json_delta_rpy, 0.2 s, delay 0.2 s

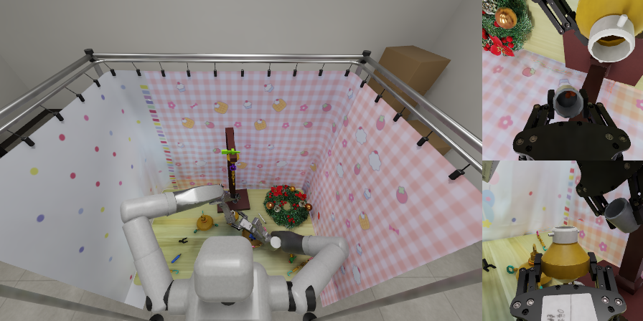R 400 0 166, 52 84 16, 84 -53 8, 57. L 487 -5 224, 43 -37 -82, -4 91 -42, 31. Camera -113 -31 1173, 69 0 -72, 0 -100 1

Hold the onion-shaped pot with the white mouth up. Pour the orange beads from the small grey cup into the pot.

{"right": {"position": {"x": 4.5, "y": 0.6, "z": 0.6}, "rotation": {"roll": 5.1, "pitch": 6.3, "yaw": 1.6}, "grip": 0.65}, "left": {"grip": 0.27}}
